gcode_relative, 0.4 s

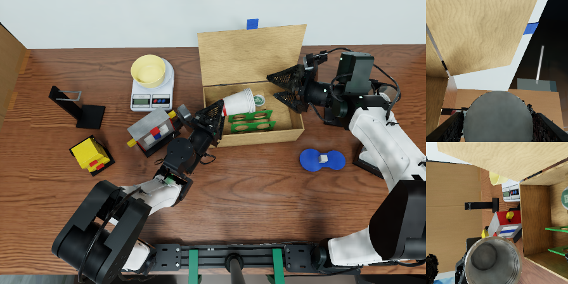R 428 -111 231, 40 85 -34, 2 -38 -93, 88. L 379 29 206, 85 -53 4, 2 10 99, 48. Camera 64 34 799, 35 3 -94, 1 -100 -3

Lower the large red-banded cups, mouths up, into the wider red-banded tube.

T1 G91 G1 X-1.5 Y13.9 Z1.0 A2.9 B0.2 C0.7 S89.2
T2 G91 G1 X0.9 Y1.0 Z0.4 A-0.2 B-0.1 C0.9 S41.9
